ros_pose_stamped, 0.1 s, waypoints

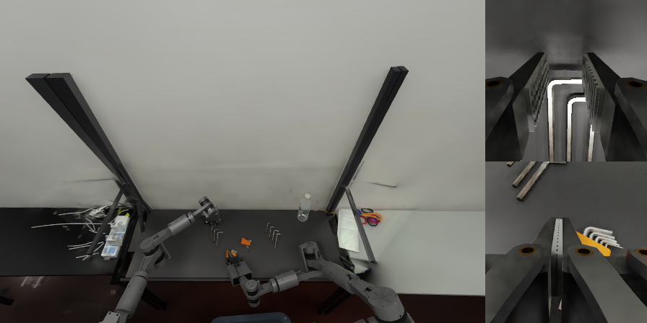R 411 83 27, 79 33 -52, 27 -94 -18, 0. L 598 173 31, 16 -2 -99, -4 -100 1, 24. Camera -48 1 1213, 70 -2 -72, -6 -100 -3
right_pose: {position: {x: 0.4112, y: 0.0832, z: 0.0268}, orientation: {x: -0.868, y: -0.078, z: -0.468, w: 0.148}}
right_gripper: {position: 0.0000}
left_pose: {position: {x: 0.5983, y: 0.1729, z: 0.0307}, orientation: {x: 0.996, y: -0.021, z: 0.081, w: 0.007}}
left_gripper: {position: 0.0243}

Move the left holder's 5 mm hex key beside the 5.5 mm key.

right_pose: {position: {x: 0.4088, y: 0.0816, z: 0.0231}, orientation: {x: -0.874, y: -0.084, z: -0.455, w: 0.149}}
left_pose: {position: {x: 0.5986, y: 0.1771, z: 0.0175}, orientation: {x: 0.997, y: -0.020, z: 0.078, w: 0.003}}
left_gripper: {position: 0.0189}
